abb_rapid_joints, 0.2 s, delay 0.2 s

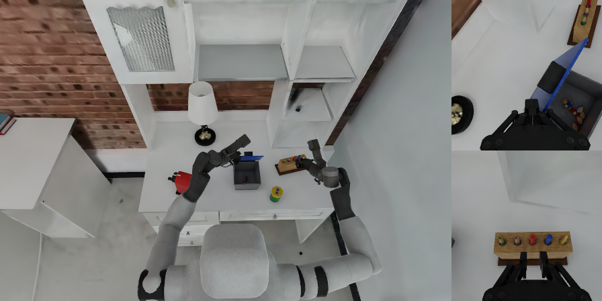R joints 30 61 -21 -93 64 52 1, 569 -371 136, 74 18 -65, 23 -97 0, 18. L joints -50 2 31 -91 32 68 -63, 563 -60 215, 58 -50 -65, -79 -55 -28, 0. Camera -96 25 1195, 57 -2 -82, -2 -100 1
T_ROB_R: MoveAbsJ [29.5,61.3,-21.1,-93.1,64.4,51.9,1.3], vmax, fine, tool0;
T_ROB_R: g_MoveTo 17.9;
T_ROB_L: MoveAbsJ [-49.6,2.4,31.4,-91.1,32.1,68.1,-62.7], vmax, fine, tool0;
T_ROB_L: g_MoveTo 0.0;

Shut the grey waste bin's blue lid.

T_ROB_L: MoveAbsJ [-38.2,-0.4,28.7,-100.9,45.7,68.1,-70.5], vmax, fine, tool0;
